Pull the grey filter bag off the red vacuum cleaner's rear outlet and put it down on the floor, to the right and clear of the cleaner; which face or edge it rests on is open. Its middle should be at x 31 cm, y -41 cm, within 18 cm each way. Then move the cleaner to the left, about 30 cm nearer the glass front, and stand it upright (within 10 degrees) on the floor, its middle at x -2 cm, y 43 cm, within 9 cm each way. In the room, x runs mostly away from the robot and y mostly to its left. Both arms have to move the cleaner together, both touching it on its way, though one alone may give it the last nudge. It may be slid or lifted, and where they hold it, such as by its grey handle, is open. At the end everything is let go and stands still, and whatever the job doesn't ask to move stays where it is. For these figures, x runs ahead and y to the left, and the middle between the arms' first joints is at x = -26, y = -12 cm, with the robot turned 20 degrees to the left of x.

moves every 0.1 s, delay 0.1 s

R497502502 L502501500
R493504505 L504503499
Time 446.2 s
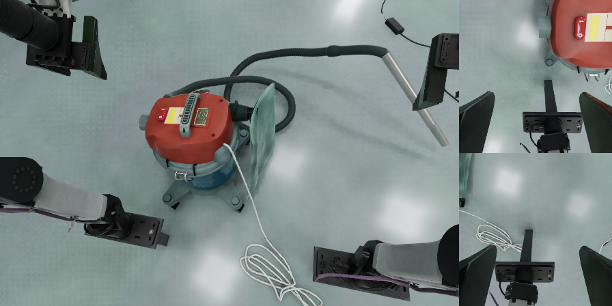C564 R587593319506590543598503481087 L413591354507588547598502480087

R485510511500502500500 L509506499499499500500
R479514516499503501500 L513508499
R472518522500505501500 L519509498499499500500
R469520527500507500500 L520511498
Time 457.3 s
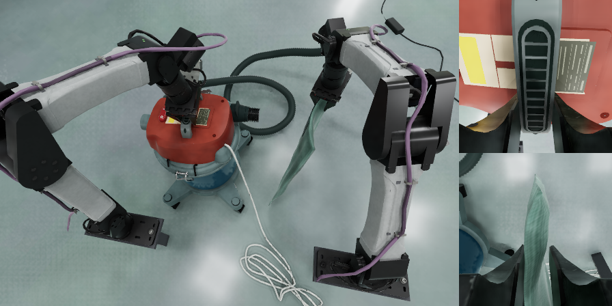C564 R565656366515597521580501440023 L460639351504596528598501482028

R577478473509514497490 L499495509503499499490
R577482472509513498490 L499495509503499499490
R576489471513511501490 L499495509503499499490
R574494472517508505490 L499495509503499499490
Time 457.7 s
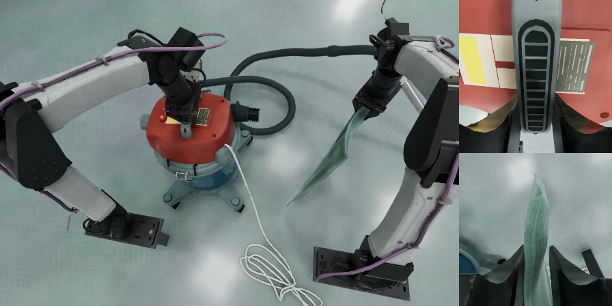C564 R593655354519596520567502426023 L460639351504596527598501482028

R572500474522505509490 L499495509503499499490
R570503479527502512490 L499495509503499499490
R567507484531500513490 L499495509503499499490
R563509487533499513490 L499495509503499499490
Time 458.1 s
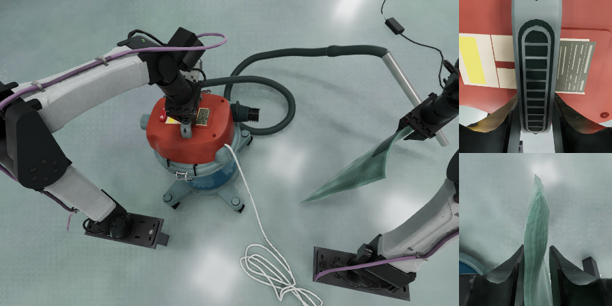C564 R618660339508595531553522418023 L460639351504596527598501482028

R558519494535500511490 L499495509503499499490
R551531496534501512490 L499495509503499499490
R540547495533503513490 L499495509504499499490
R535551495533505513490 L499495509504499499490
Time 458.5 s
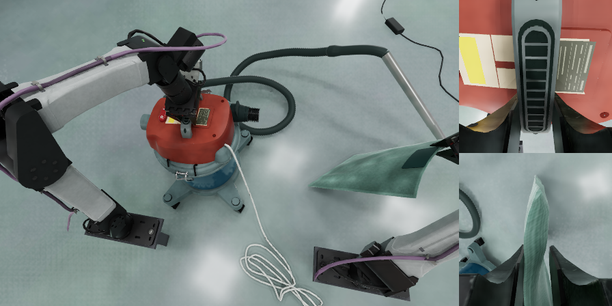C564 R640671331501582557539552424023 L460639351504596527598501482028

R531553498534506511490 L499495509504499499490
R530556500533506510490 L499495509504499499490
R526560502532506508490 L499495509504499499490
R526560505531506506490 L499495509503499499490
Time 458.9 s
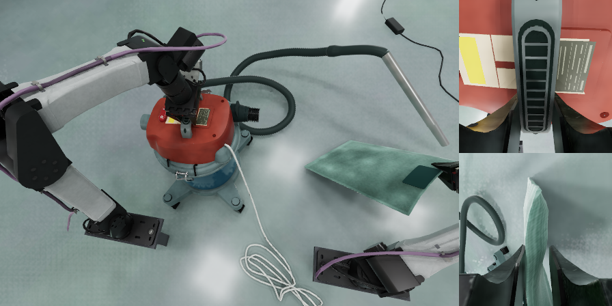C564 R649695325495563578520577439024 L460639351504596527598501482028

R525553508528506502490 L499495509503499499490
R523547508525505500490 L499495509504499499490
R520537508519504498490 L499495509504499500490
R518530507515504497490 L499495509504499500490
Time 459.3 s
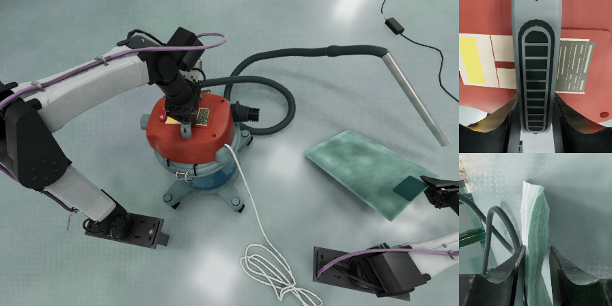C564 R653717325497543590509590457024 L460639351504596527598500482028

R514526505511504496490 L499495509504499500490
R512526504509504496490 L499495509504499500490
R510526502507504497490 L499495509504499500490
R509525501505505497490 L499495509504499500490
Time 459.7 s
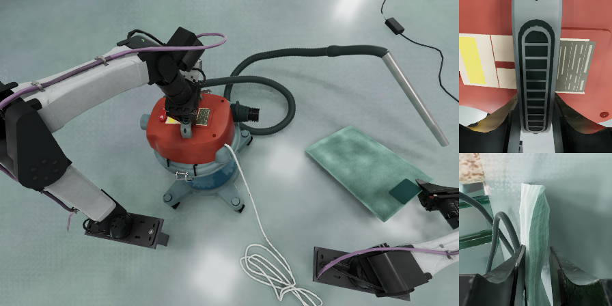C564 R656727326498533594507594467024 L460639351504596527598500482028

R508519500502505497490 L499495509504499500490
R507515500501504497490 L499495509504499500490
R507510501500504496514 L499495509504499500490
R506507501499504496507 L499495509504499500490
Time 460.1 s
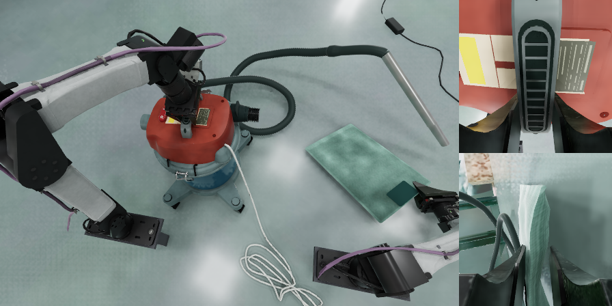C564 R656732326499529596506596471024 L460639351504596527598500482028

R505505500498504496505 L499495509504499500490
R503501501500502497500 L499495509504499500490
R503499501500501497500 L499495509504499500490
R502498501 L499495509504499500490
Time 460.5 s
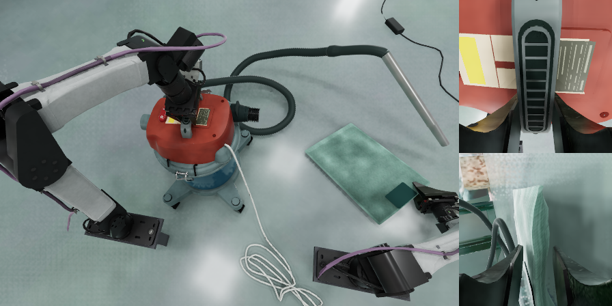C564 R657733326502531595506595468031 L460639351504596527598500482028

R502498501 L499495509504499500490
R502498501501501498521 L499495509504499500490
R501498501501501498521 L499495509504499500490
R501498501501501498513 L499495509504499500490
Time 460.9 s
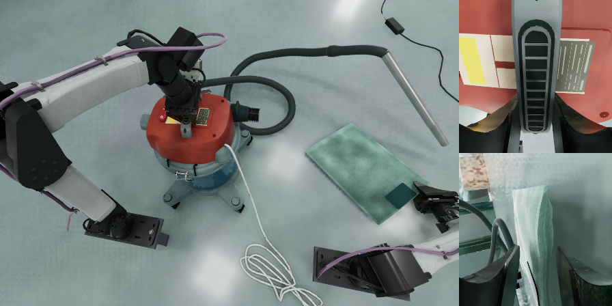C564 R657733326502532595506595468051 L460639351504596527598500482028

R501498501 L499495509504499500490
R502498501 L499495509504499500490
R502498501 L499495509504499500490
R504499497 L499495509504499500490
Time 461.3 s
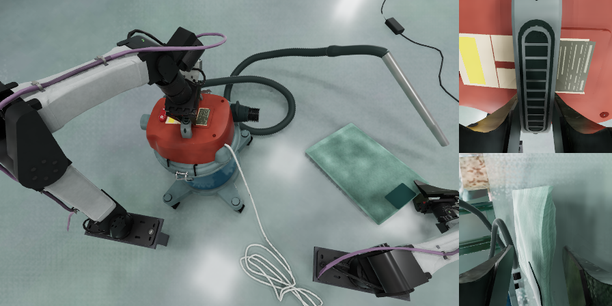C564 R658733326502531595507595469051 L460639351504596527598500482028

R506499493501503499500 L499495509504499500490
R513498482501506499500 L499495509504499500490
R519498473500509499500 L499495509504499500490
R524491462500512499500 L499495509504499500490
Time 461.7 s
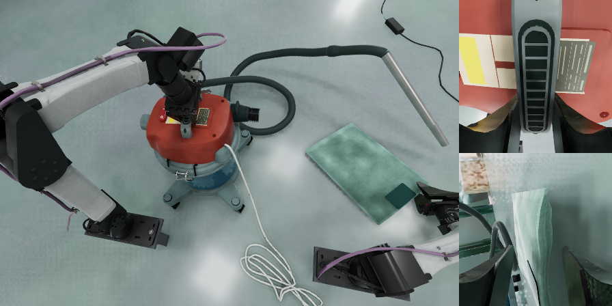C564 R661733321507531595506595468051 L460639351505596527598500482028

R527483456500513499500 L499495509504499500490
R525462459500512499506 L499495509504499500490
R530438467501510496506 L499495509504499500490
R527414490501503491507 L499495509504499500490
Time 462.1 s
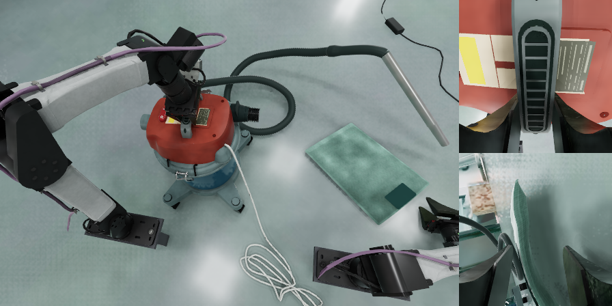C564 R663731306518534592495594467056 L460639351505596527598500482028

R521405508500498488500 L499495509504499500490
R500415530498489486500 L499495509504499500490
R480431547497483485500 L499495509504499500490
R460450561495477485500 L499495509504499500490
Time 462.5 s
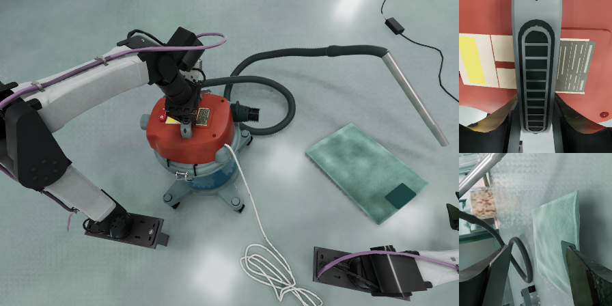C564 R668705310518531593509594467059 L460639351505596527598500482028

R448460566494474485500 L499495509504499500490
R445462562494473483506 L499495509504499500490
R446459558494473480506 L499495509504499500490
R445457552496473479506 L499495509504499500490
